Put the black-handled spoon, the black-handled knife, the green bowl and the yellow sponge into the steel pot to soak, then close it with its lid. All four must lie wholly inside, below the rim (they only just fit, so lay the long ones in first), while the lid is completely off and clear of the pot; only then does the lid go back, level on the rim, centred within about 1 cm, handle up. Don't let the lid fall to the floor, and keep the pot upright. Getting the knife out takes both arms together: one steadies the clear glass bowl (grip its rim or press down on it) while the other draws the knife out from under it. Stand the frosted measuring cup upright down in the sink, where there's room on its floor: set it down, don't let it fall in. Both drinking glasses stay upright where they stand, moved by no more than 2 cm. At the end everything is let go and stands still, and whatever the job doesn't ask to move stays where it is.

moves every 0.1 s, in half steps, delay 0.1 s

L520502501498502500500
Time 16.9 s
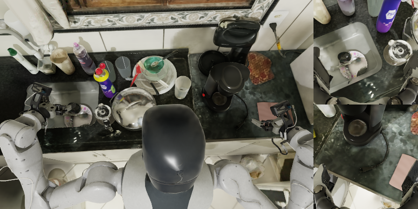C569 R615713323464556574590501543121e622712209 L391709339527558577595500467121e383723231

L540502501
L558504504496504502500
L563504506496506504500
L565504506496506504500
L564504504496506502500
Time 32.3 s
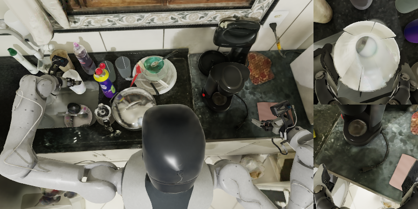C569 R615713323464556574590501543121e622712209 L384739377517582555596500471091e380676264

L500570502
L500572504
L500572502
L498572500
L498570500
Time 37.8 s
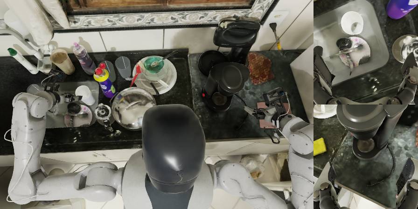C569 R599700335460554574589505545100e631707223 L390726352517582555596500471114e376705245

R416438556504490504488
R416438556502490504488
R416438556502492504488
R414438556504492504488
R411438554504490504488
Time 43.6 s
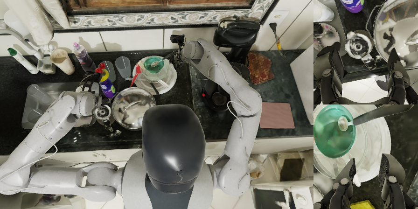C569 R518741405462588530592533519038e586678321 L435718342505590542599500488066e380674258

L556504524494486504492
L556506528494486504489
L558506530496486506493
L558506530496486504490
L558506528494488504493
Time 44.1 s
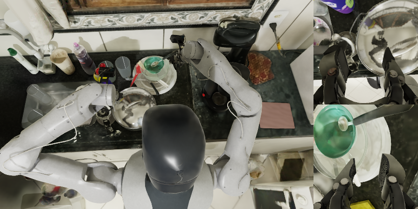C569 R518741405462588530592533519038e586678321 L451719347496593537600504503049e395656273

L556508530494486504489e572448553
L558508530494486504492e591428538
L550508531496484506489
L546508535498484506493
L546512535496484506492
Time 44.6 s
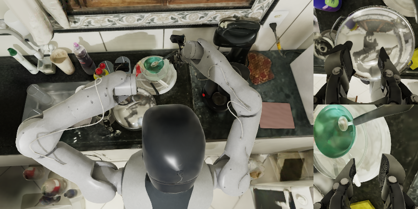C569 R518741405462588530592533519038e586678321 L466722353489595529599506515034e416644284

L546514535496484506495e608464529
L547518537496484506500e608474529
L545520537497484508500
L545524539496484506500
L545528537496484504500
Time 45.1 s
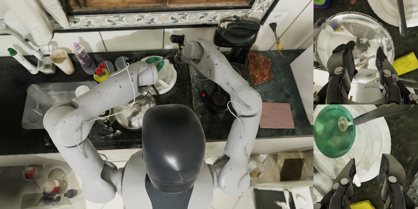C569 R518741405462588530592533519038e586678321 L479727360483596522595511528030e440640291

L541528537496484506500e600512525
L541528537496486506500e602520523
L540532533494486506500
L540534533494484506500
L538542531494484504500e590548524
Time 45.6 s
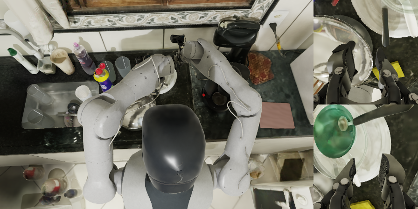C569 R518741405462588530592533519038e586678321 L490734368476596514590516540030e460646297

L530544530496486504500
L513530521498492504500
L509530513
L507532514
L505534514
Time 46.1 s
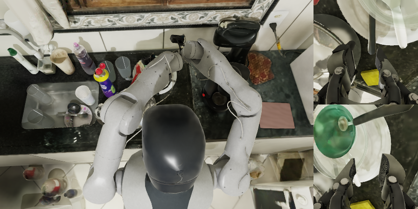C569 R518741405462588530592533519038e586678321 L494742371475596511588518543030e471653301

L501524514e520518505
L501520512502500500495e520514501
L497516512502500502495
L495514512
L499514510
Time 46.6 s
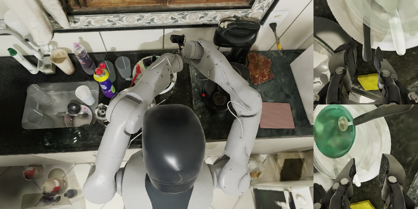C569 R518741405462588530592533519038e586678321 L495746373475596511588518543026e474657303

L499512508
L497510508
L497510508
L499510508
L499508508
